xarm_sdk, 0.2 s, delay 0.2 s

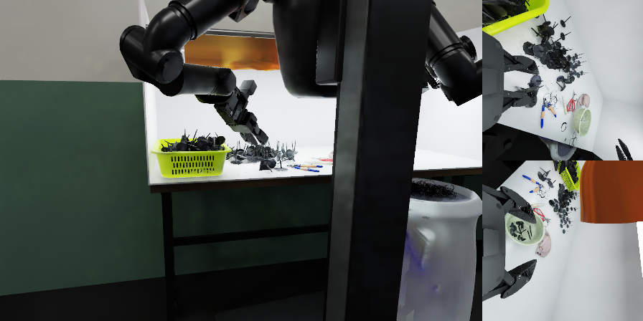R 269 -444 225, 76 31 -57, 38 -93 0, 92. L 301 75 92, 46 -64 -62, -82 -58 0, 33. Camera -742 484 245, 93 -30 -19, -31 -95 0
right.set_servo_cartesian([269.2, -444.4, 224.9, -179.8, -55.2, 22.0])
right.set_gripper_position(850)
left.set_servo_cartesian([301.3, 74.7, 91.6, -179.7, -51.6, -54.9])
left.set_gripper_position(301)

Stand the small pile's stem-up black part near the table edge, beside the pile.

left.set_servo_cartesian([315.5, 53.3, 69.4, -180.6, -51.8, -54.5])
left.set_gripper_position(213)
